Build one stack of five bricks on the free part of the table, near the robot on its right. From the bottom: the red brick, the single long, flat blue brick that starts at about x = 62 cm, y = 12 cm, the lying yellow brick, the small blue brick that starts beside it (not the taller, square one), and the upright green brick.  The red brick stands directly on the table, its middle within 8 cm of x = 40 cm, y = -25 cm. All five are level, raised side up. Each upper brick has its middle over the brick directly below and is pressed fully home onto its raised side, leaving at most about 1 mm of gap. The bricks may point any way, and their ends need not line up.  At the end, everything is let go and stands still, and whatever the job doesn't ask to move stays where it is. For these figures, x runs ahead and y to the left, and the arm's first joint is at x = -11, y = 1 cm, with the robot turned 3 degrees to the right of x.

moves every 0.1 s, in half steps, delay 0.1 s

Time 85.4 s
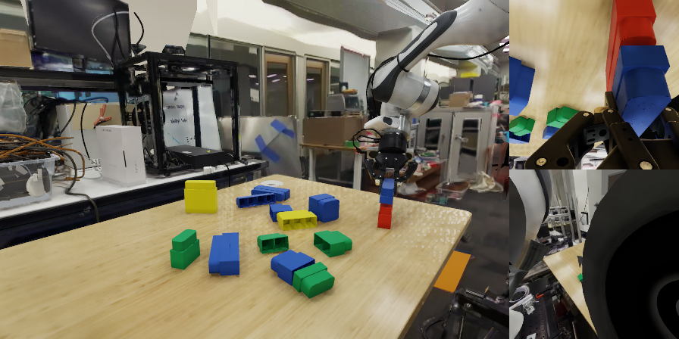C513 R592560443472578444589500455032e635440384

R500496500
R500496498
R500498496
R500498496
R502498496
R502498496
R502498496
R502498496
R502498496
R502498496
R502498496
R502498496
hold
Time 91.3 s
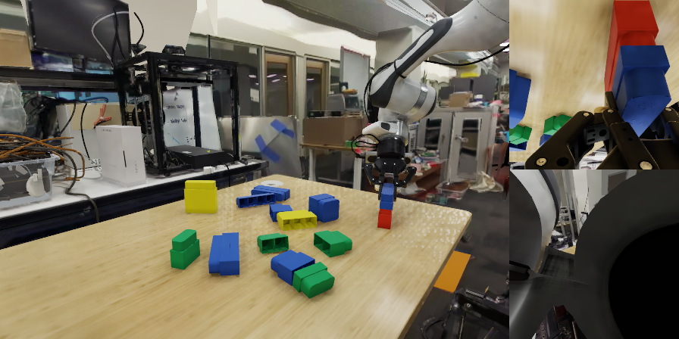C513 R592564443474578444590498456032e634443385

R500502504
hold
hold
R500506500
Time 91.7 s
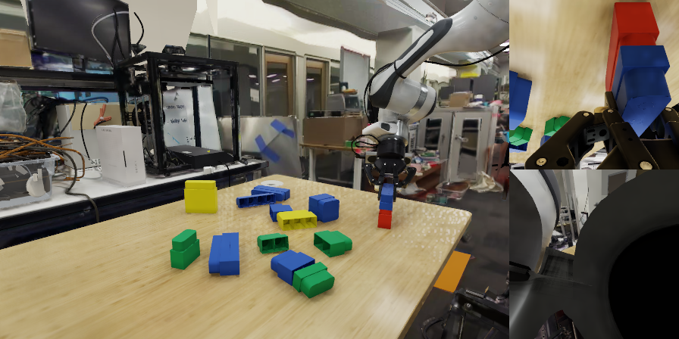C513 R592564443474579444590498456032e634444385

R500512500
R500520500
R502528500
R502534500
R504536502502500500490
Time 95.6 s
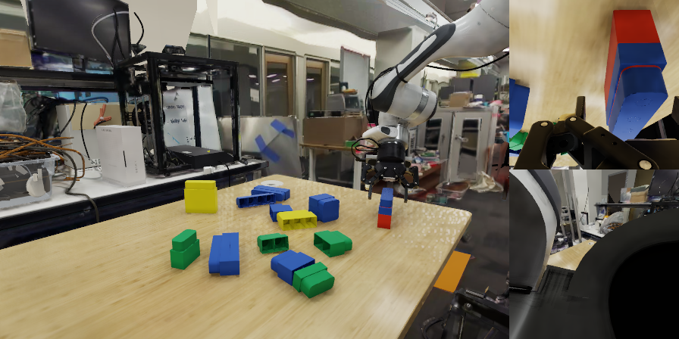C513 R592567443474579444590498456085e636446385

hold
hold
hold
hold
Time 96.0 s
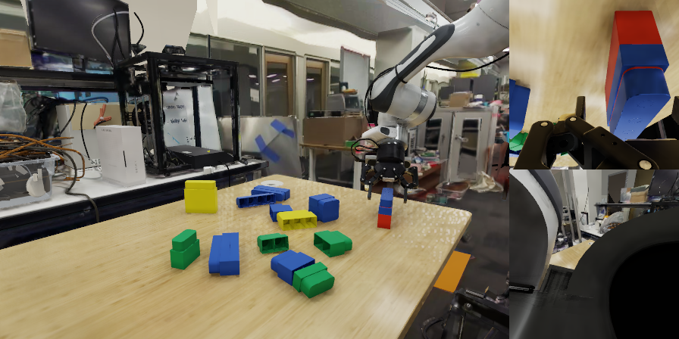C513 R592567443474579444590498456085e636446385

hold
R502488504
R504478506
R507452514
R509428520
R497396524502506500500
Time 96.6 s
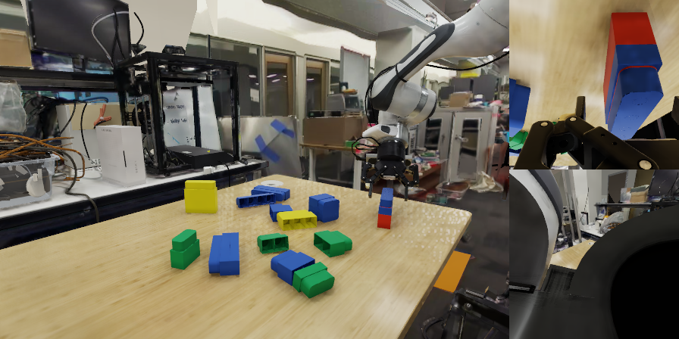C513 R593564445475579444590498456085e635445385

R483374525504512498500
R453388510506522496500
R432410493506530492500
R439444477506528492500
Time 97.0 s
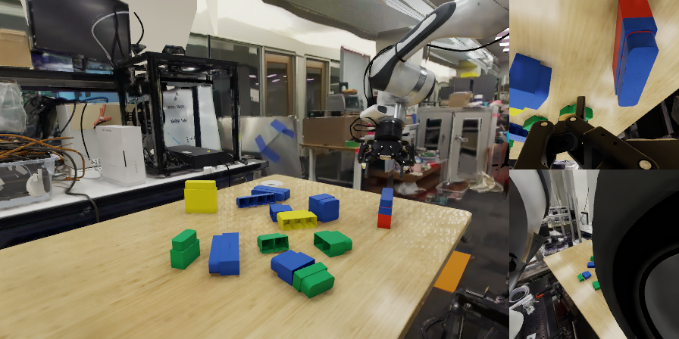C513 R590551450472580447587498451085e634440384

R433470467506530492500
R430484463508534490500
R426492463510538490500
R426494461511538488500
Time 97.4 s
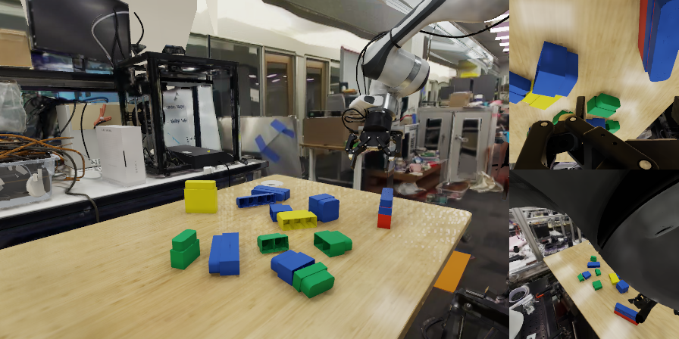C513 R578546449468583454579496438085e632432381

R424498460511540488500
R420502460511542486500
R422508460513542487500
R424510460511540484500
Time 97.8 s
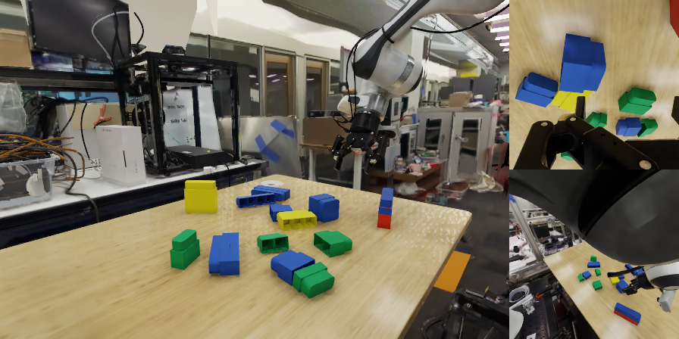C513 R563548447463586465563496423085e629426378

R428514461511540486500
R432518465511538486500
R437524467513538487500
R441530469513538487500
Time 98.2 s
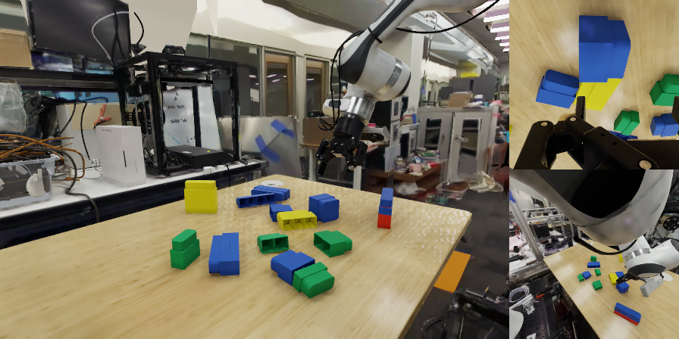C513 R550552444463589475548496413085e623423377

R467520474509528488500
R473522477509526488500
R481520481508524490500
R489514485508520492500
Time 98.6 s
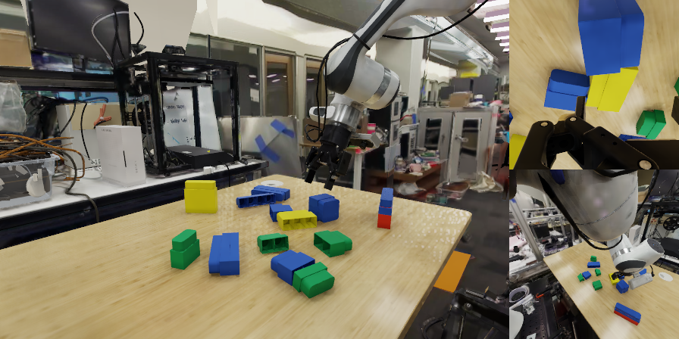C513 R542556442464591482538497408085e617423377

R487514483506518494500
R489512485506516494500
R491512486506516494500
R495510488506512496500
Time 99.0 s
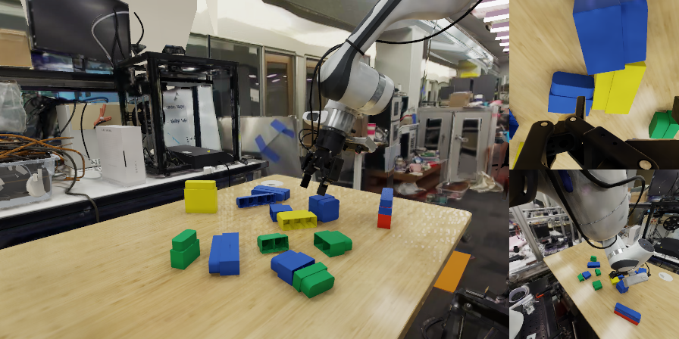C513 R538559441465593486530497405085e613423377

R497508488506510496500
R497508488504510498500
R496510490504512498500
R498508490504510498500
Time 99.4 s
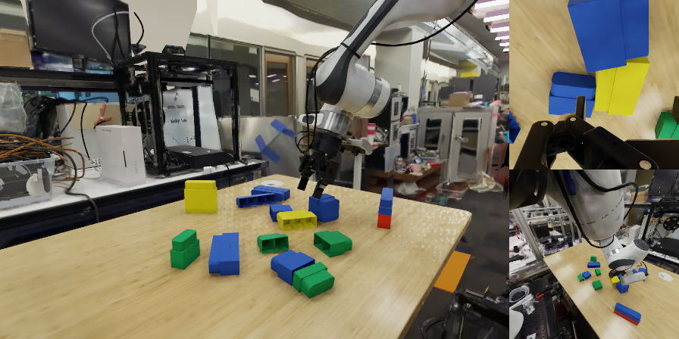C513 R536561440466593488528498404085e610423377

R496510490506510498500
R496510490506510498500
R498508490504508498500
R502506490504506500500
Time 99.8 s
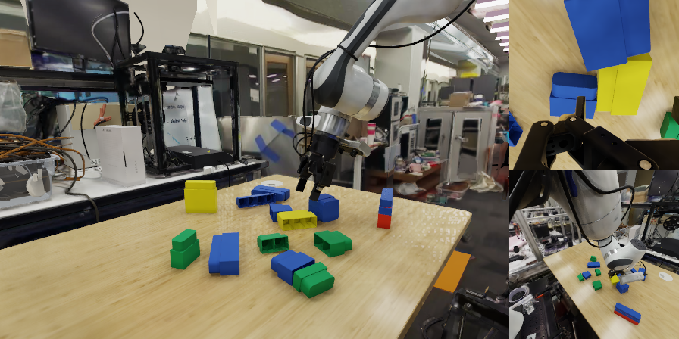C513 R534562440467594490525498403085e609423377

R506504492504506500500
R508502494504504500500
R508502492
R506500492
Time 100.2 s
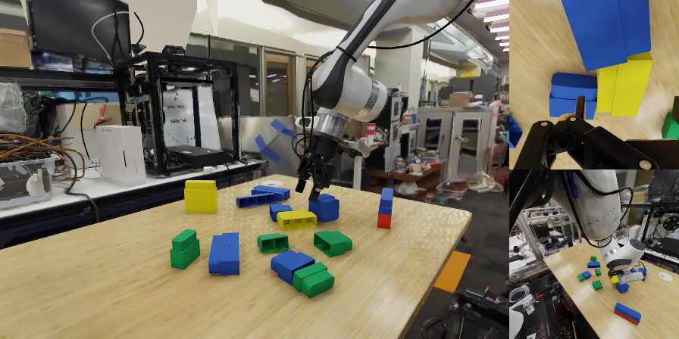C513 R534562440467594490524499403085e608424377

R506500492
R506498492
R504494494
R504492498
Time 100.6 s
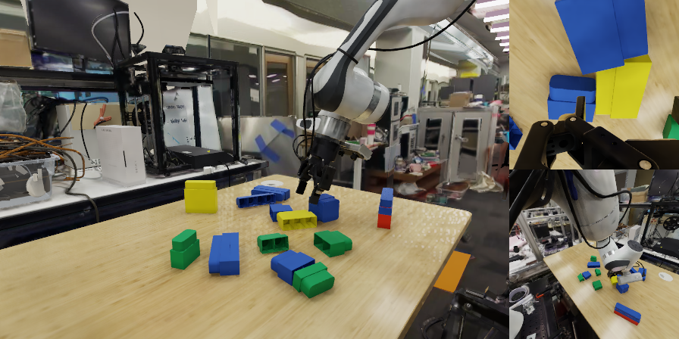C513 R535564439467594492523500403085e608423377

R504490498
R504492500
R502496498
R502498498
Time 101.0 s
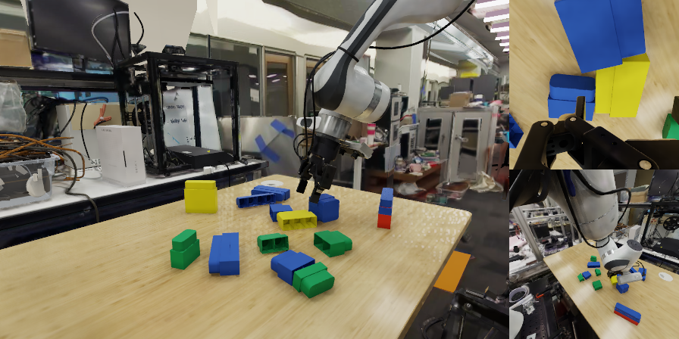C513 R535562439467594493523500403085e608423377

hold
hold
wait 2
R498506500498500500494
R496512500498500500494
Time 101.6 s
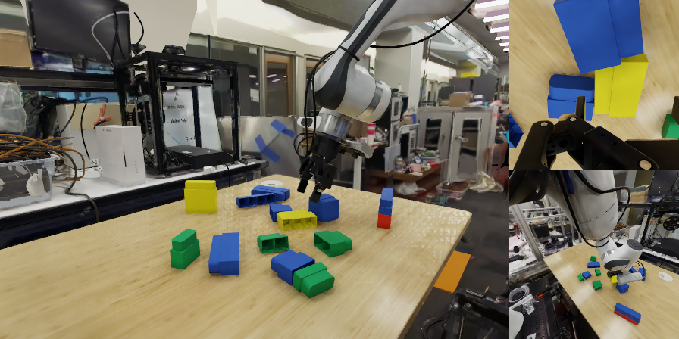C513 R535562439467594493523500403084e608422376

R494522504
R490532508
R486548507
R481560511
